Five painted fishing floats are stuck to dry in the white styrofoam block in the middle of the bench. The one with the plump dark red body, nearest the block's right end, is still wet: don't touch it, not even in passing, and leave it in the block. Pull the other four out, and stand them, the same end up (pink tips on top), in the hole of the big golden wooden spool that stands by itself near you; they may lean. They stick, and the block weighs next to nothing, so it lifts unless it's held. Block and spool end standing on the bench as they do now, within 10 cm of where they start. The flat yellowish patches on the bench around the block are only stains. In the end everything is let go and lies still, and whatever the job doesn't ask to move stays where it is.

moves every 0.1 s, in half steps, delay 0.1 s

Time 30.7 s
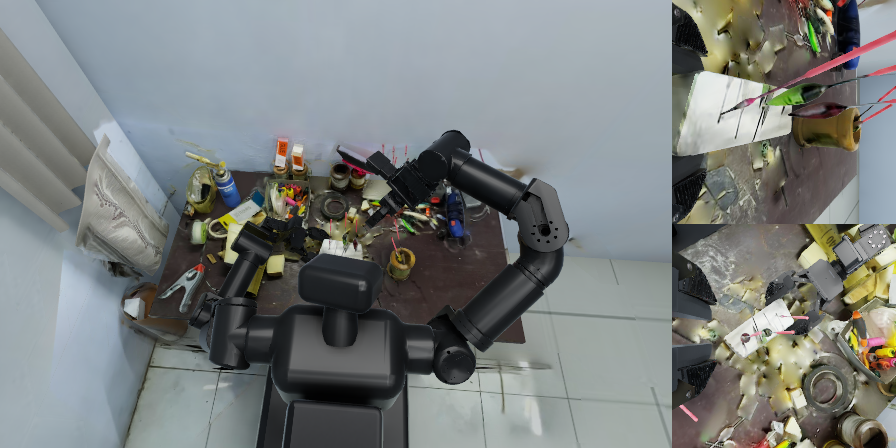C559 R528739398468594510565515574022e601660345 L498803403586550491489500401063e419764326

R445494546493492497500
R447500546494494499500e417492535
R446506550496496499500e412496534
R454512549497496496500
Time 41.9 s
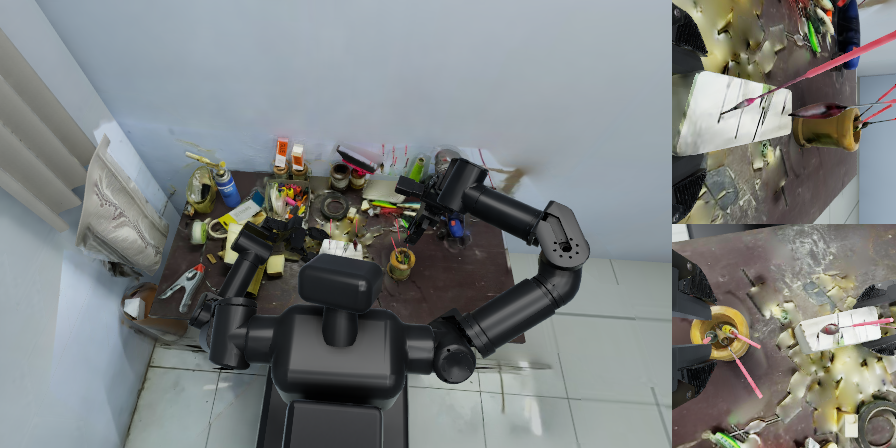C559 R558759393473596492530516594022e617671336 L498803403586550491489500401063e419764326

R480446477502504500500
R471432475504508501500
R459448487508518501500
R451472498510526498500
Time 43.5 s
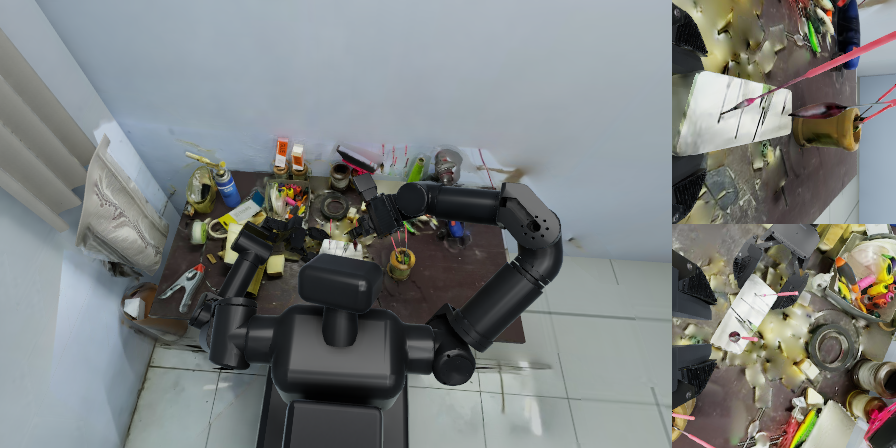C559 R520752394484593533592502539022e598655344 L498803403586550491489500401063e419764326

R441512502510534500500
R440512502508534501500e446524550
R439510500508536499500e441538557
R435512499506536501500
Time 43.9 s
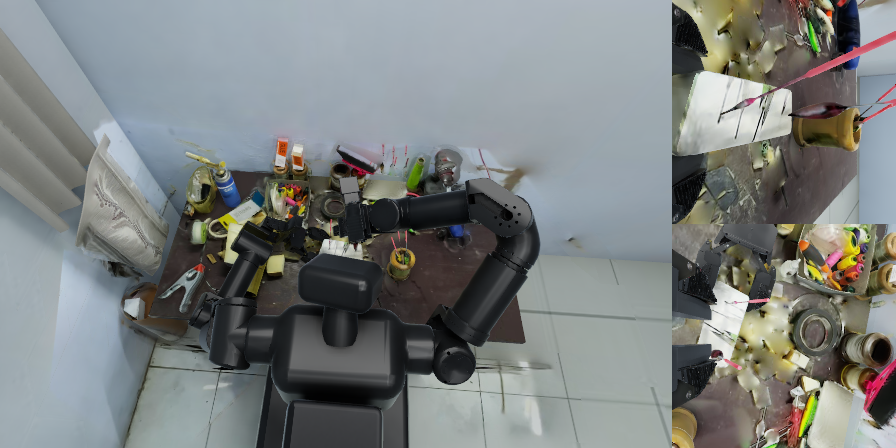C559 R509754397496590543599499512022e586656351 L498803403586550491489500401063e419764326

R435512501508534501500
R441510508508534501500e419546547
R458522530506526501500e445564544
R473538543503518504500
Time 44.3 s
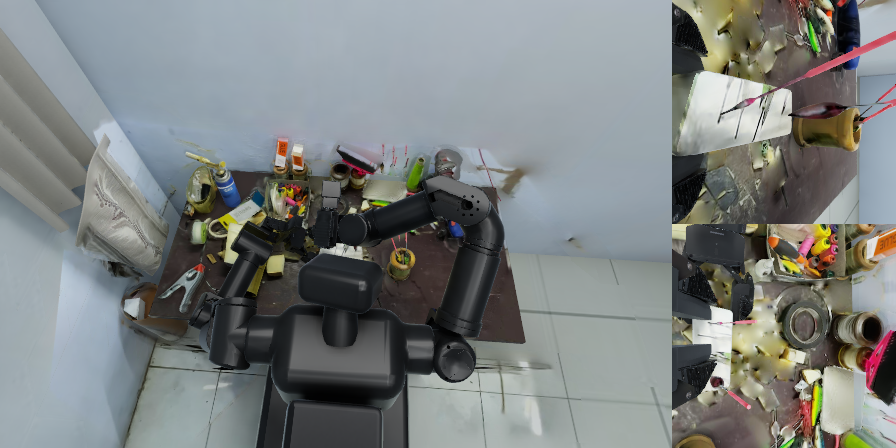C559 R498756398507587548599499488022e572663360 L498803403586550491489500401063e419764326

R492528534500510502500
R501526528e503548518
R503528530e514558520
R506534525
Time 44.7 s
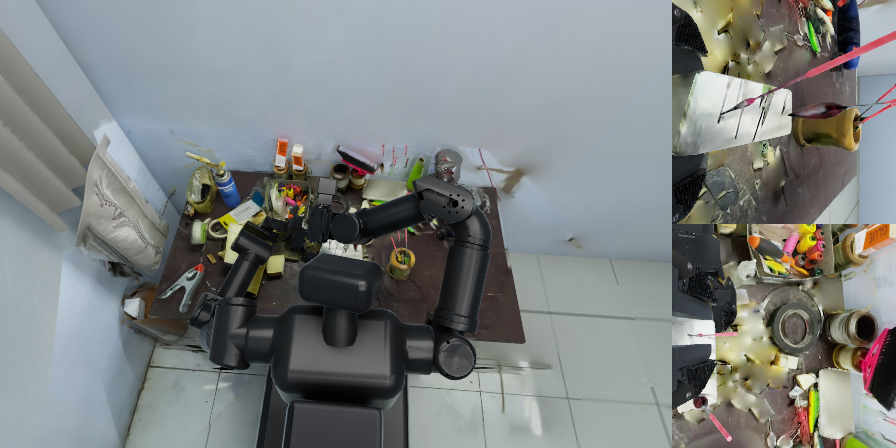C559 R496762406509587549599500483022e569672365 L498803403586550491489500401063e419764326

R504524522
R504516522e508536509
R505516515e508538509
R501516508
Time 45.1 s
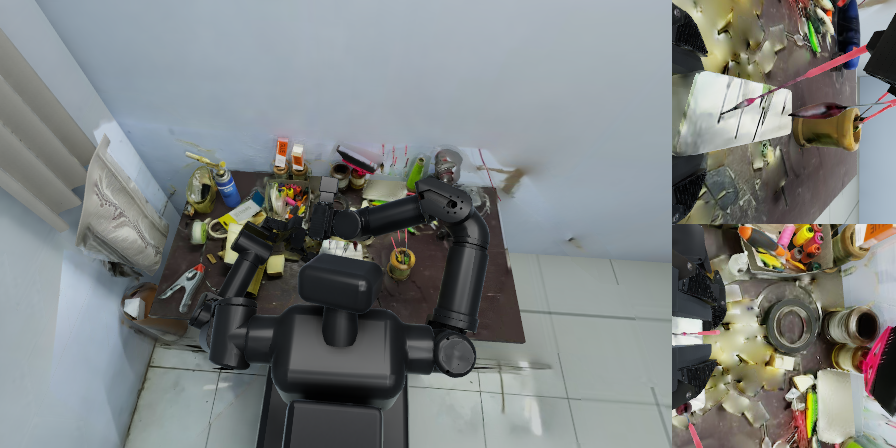C559 R497766410509587549598500483022e571679367 L498803403586550491489500401063e419764326

R499510506
R501508508
R501512508
R501512508e501522504
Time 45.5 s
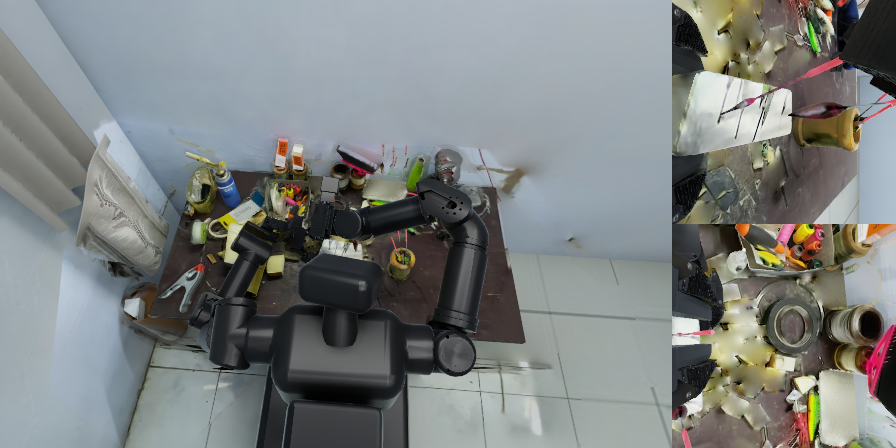C559 R497768412509587548598500482022e571683367 L498803403586550491489500401063e419764326

R501510506e501522504
R500506500
hold
hold
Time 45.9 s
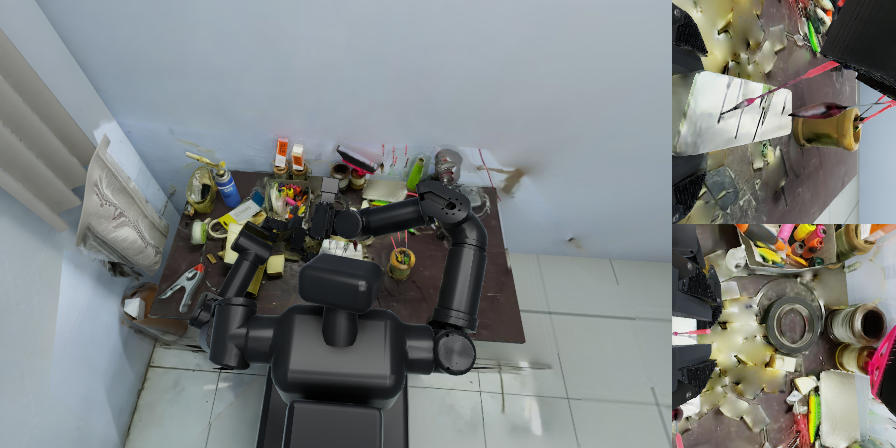C559 R498770412509587548598500482022e572685368 L498803403586550491489500401063e419764326

hold
R500498502500502500477
R500498502500502500477
R500500500500500500484
hold
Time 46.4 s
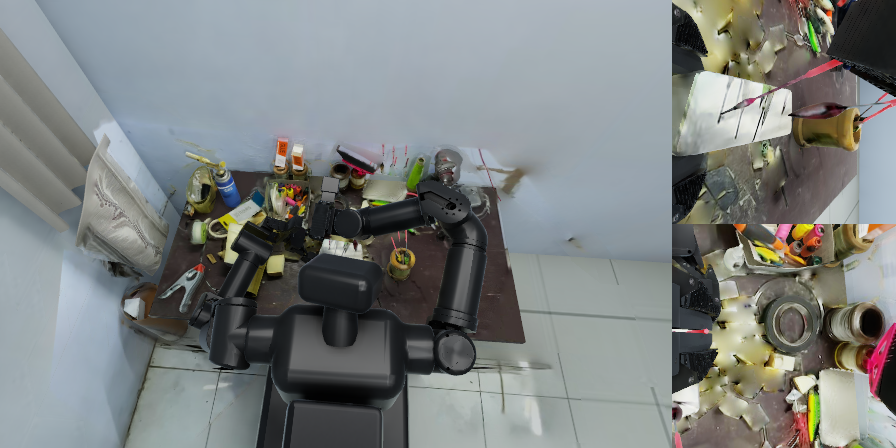C559 R498770413509587548598500482003e572685368 L498803403586550491489500401063e419764326

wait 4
R498496500
R498494500
R498488498
R500484500
R498478500
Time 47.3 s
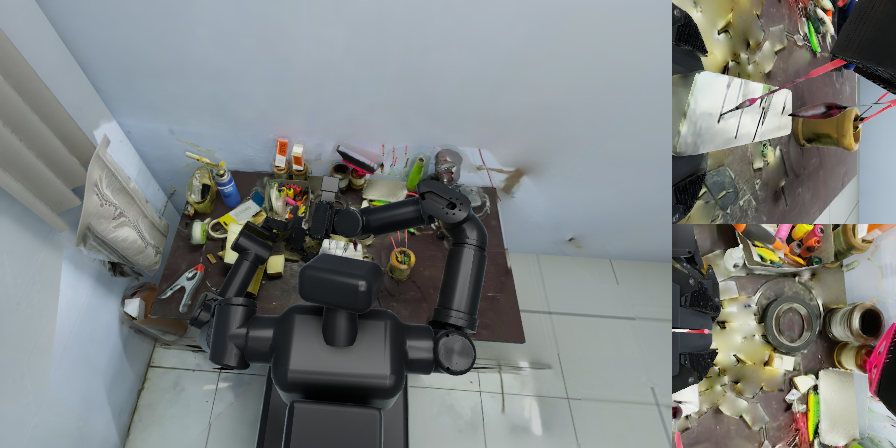C559 R498769413509587548598500482003e572685368 L498803403586550491489500401063e419764326

R500478500
R500484500
R500492500
hold
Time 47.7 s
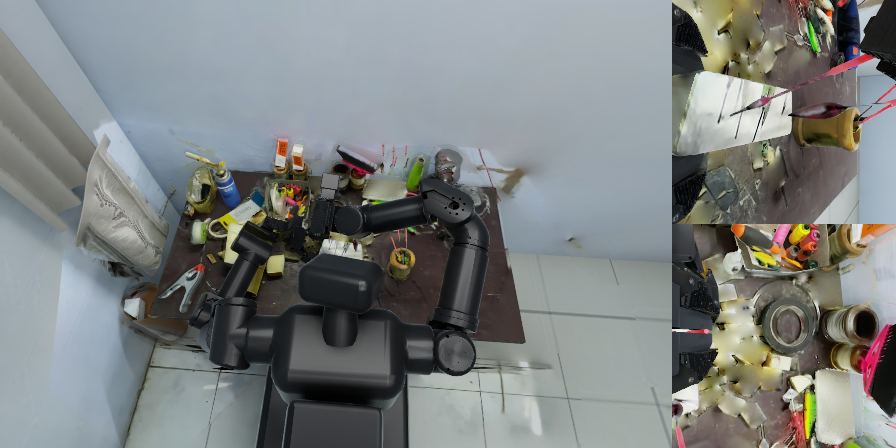C559 R498766413509587548598500482003e572683367 L498803403586550491489500401063e419764326

hold
hold
R502484502 L500500500500500500521
R503470506 L500500500500500500521
R504454489502496500498 L500500500500500500518
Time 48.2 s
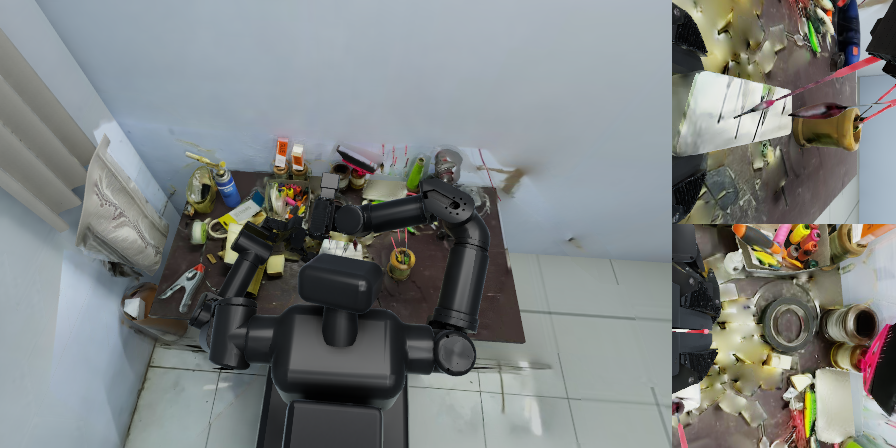C559 R498765412509587548598500482003e573682367 L498803403586550491489500401068e419764326

R505446471504492501498 L500498500500500500511
R507456446502488502498
R509470434502486502498
R508482432502486502498
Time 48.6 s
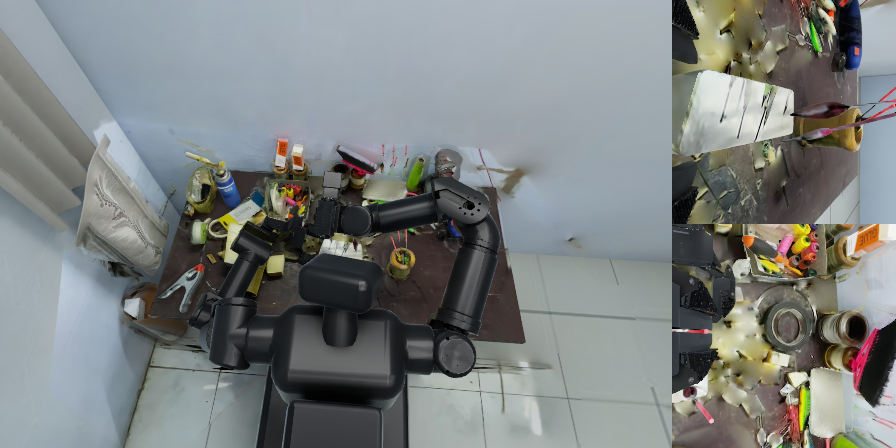C559 R499756406506587550599501488003e578678365 L498804403586550491490500401083e419764326

R529484444505482503498 L496494501
R549486453505476503498 L490490502
R543492468502482502498e561472465 L490492502
R548500482502482502498e564474458 L482486503
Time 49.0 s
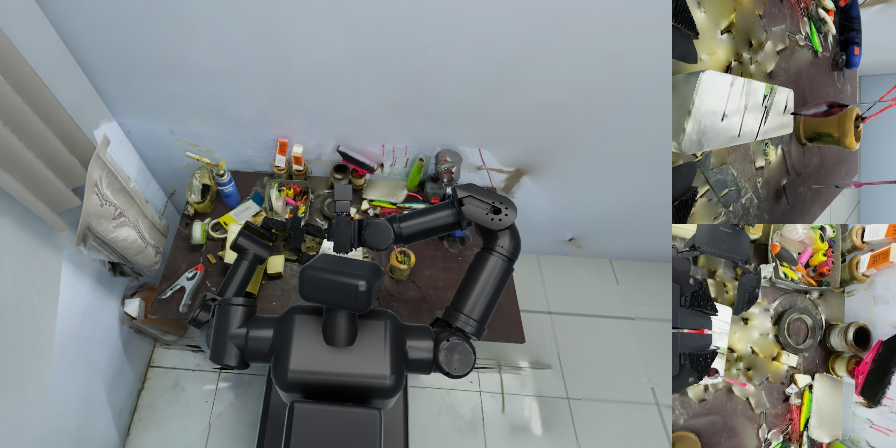C559 R505753395497585552600503501003e591675359 L497803403586550491489500401083e418763326

R564498495506478501498 L474482502
R578502494504478501498 L470480505
R572502492504476501498 L472478501
R574500493504476501498 L471474497
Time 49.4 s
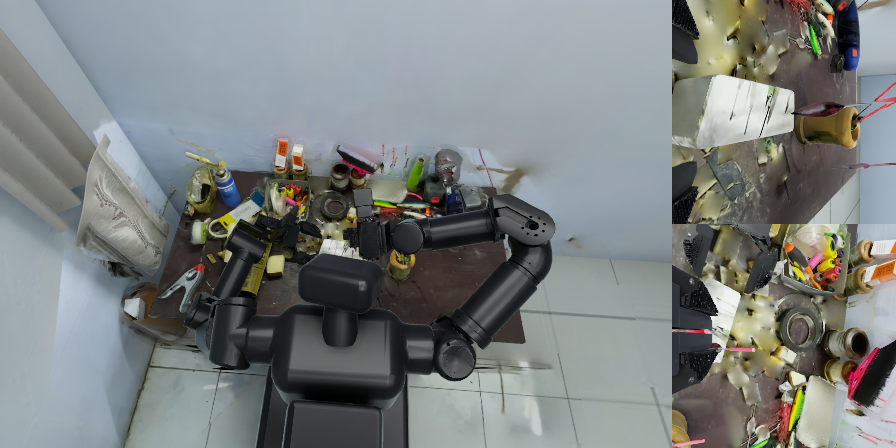C559 R517752394487583554598504517003e607673348 L492800403586550491489500401083e415762326

R572500494502478502498 L471472497
R574500493503478504498 L478468488
R574500495505478503498 L484462478
R572500496505480503498 L487462474
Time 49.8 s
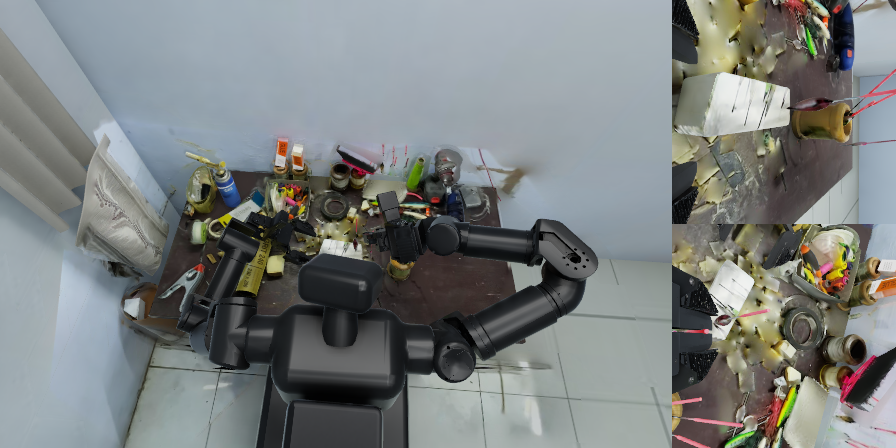C559 R531752392475581553594506535003e623678331 L487795401586550491489500401083e411761324

R571500498505478503498 L492470479
R575498499505478503498 L495478485
R573498499503480504498 L496482487e480490491
R567506499503480504498 L497490492e483490497
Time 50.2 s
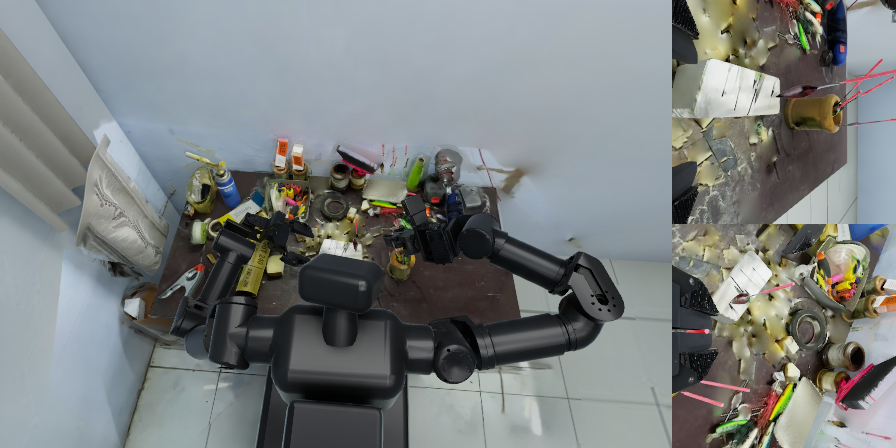C559 R545752391464579550586506551003e633687314 L486789397586550491489500401083e408760320

R563514501505482503498 L500496498
R540534499502490502498
R516544499
R501540494
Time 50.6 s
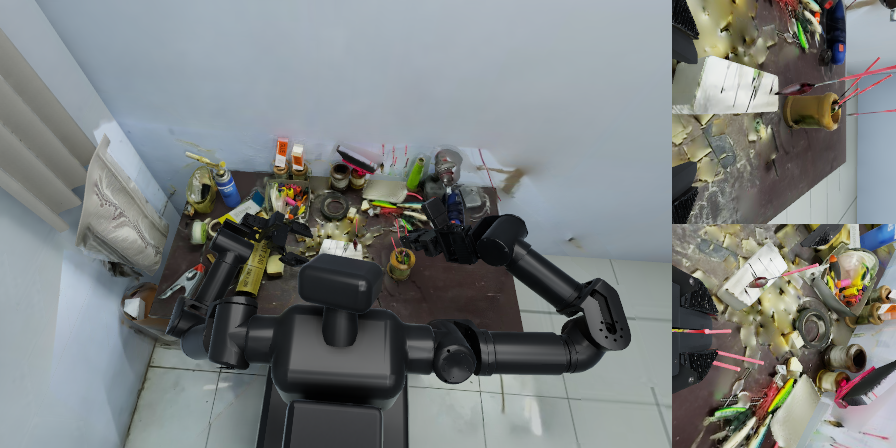C559 R555756392459577549580505560003e636694303 L485789396586550491489500401083e406759320

R499536492
R499532496
R497532494
R497526496
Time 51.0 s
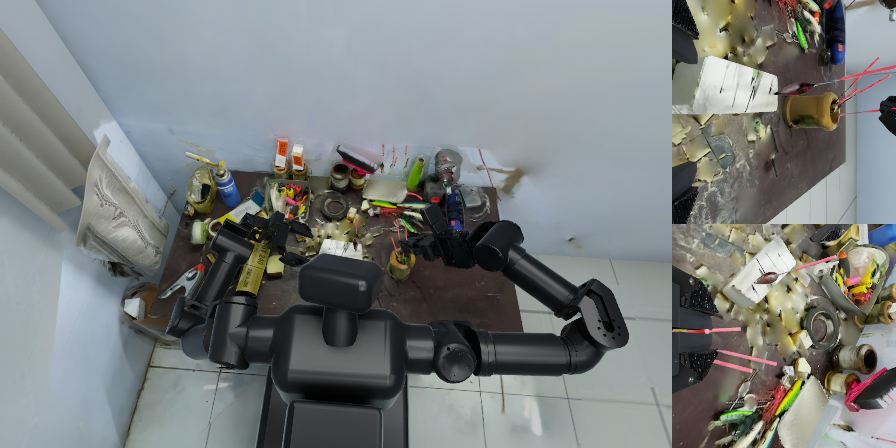C559 R556762391458577549580505560003e636696303 L485788396586550491489500401083e406759320

R497522496
R497518494
R497516494
R497516496
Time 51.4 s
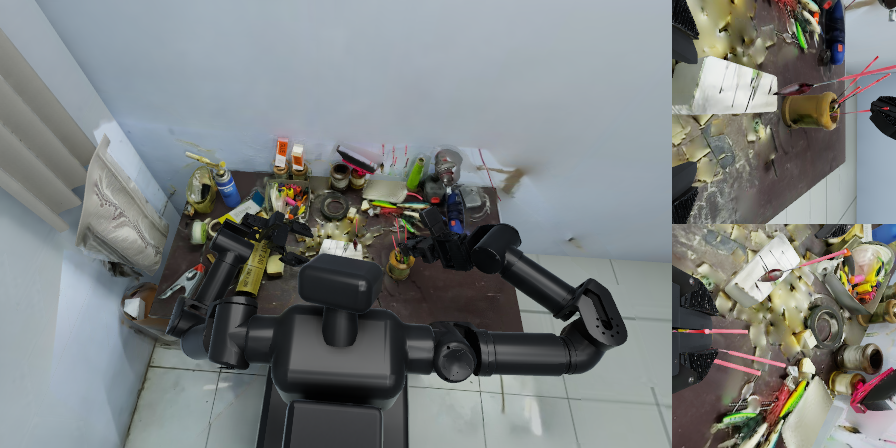C559 R556765391458577549580506560003e636696303 L485788396586550491489500401083e406759320

R497516496
R497516496
R497512496
R497508496
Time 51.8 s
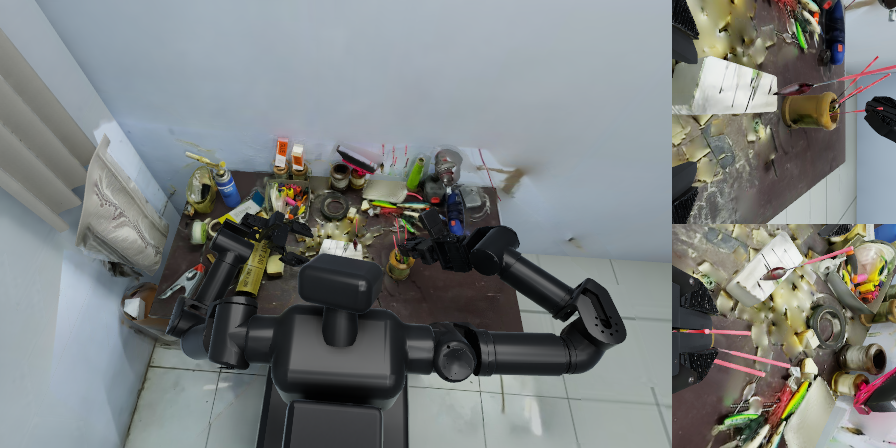C559 R556768391458577549580506560003e636697303 L485788396586550491489500401083e406759320

R497504496 Le492494501
R497504496 Le492494501
R497504496
R500504498
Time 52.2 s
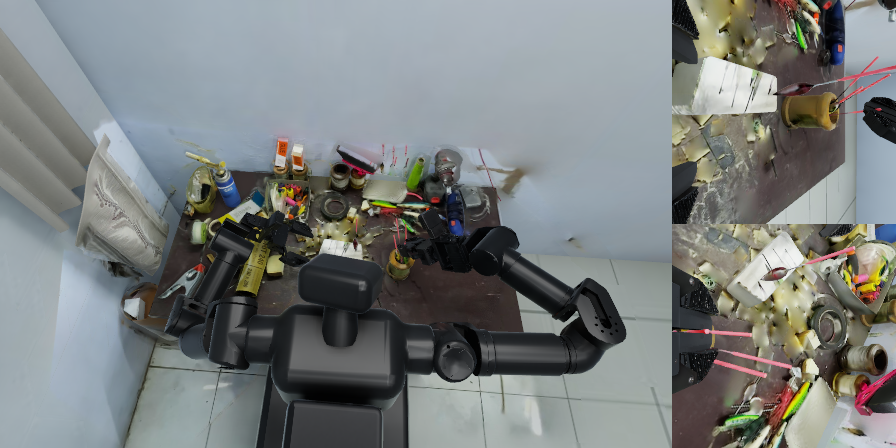C559 R555768391458577549580506560003e636697303 L486788396586550491490500401083e405758320

R500502498
hold
hold
R500502498500500500521
R500502498500500500521
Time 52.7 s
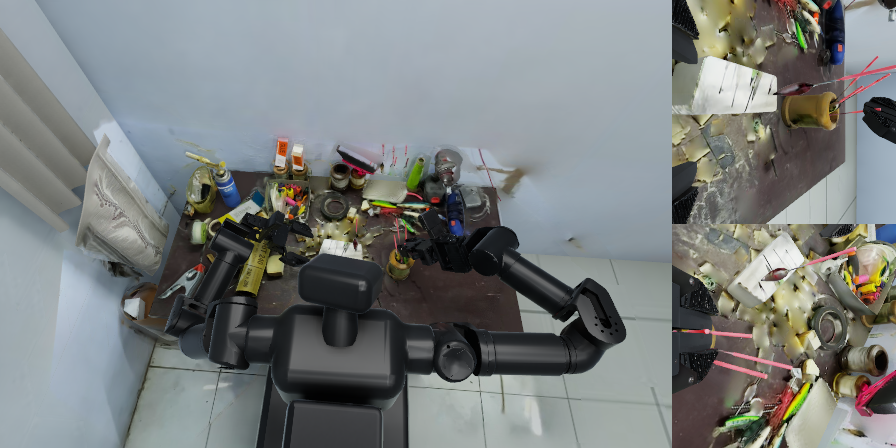C559 R555768391458577548580506560004e636697303 L486788396586550491489500401083e405758320

R500502498500500500517
R500502500500500500508
hold
hold
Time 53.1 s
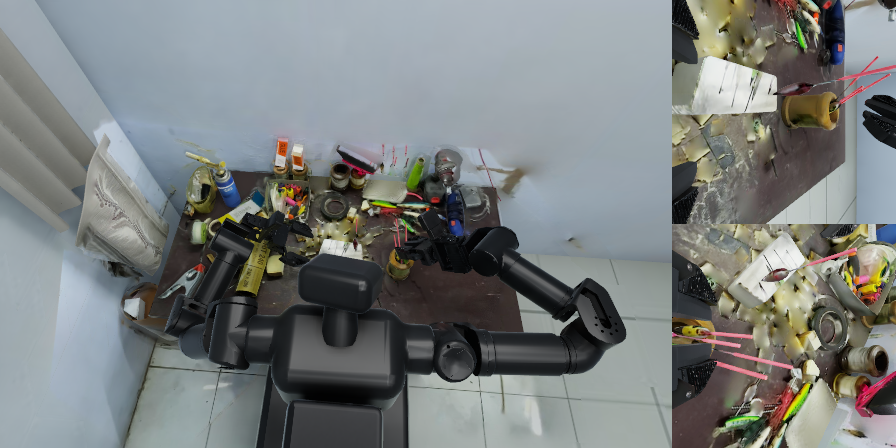C559 R555768391458577548580506560022e636697303 L486788396586550491489500401083e405758320

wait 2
R503488495
R508476490
R514442487502500500507
R518418485502500500507
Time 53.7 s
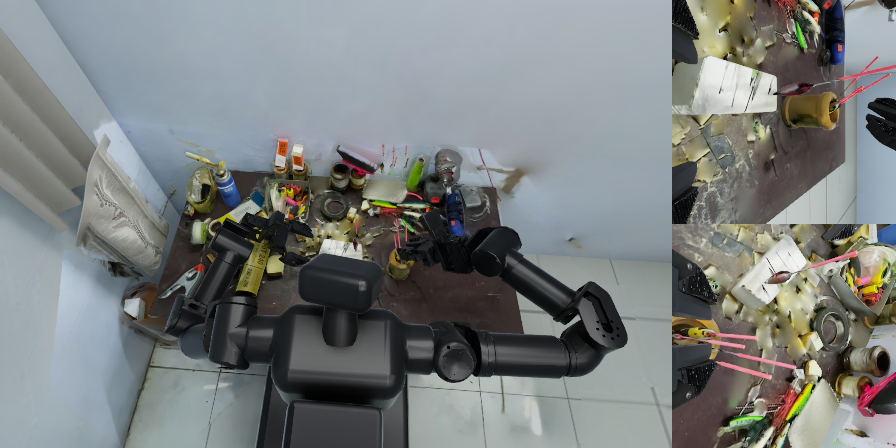C559 R556766389458578547580507560023e636697301 L486788396586550491489500401083e405758320

R517404491504500499520
R517404495504500499517
R514426502506500499518
R511446504506502499511
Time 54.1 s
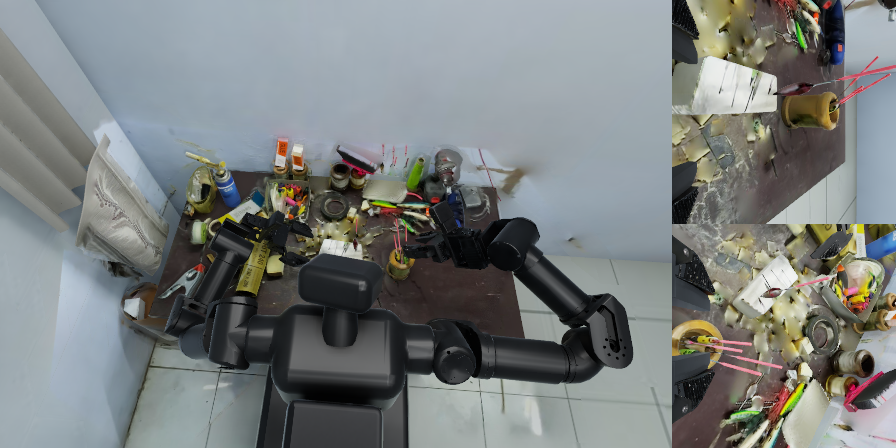C559 R559750385458578547579507560041e636697298 L486788396586550491489500401083e405758320

R506474501502502500506
R505486505
R503496504
R503496504
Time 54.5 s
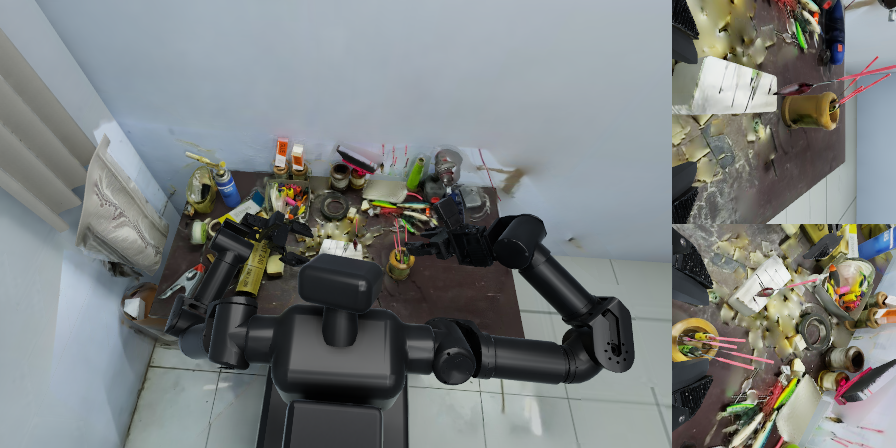C559 R560745385458577548580506560049e636696297 L486788396586550491489500401083e405758320

R503496504
R502496502
R500496502
R500496502
R500496502
R500496502
R500496502
R500496502
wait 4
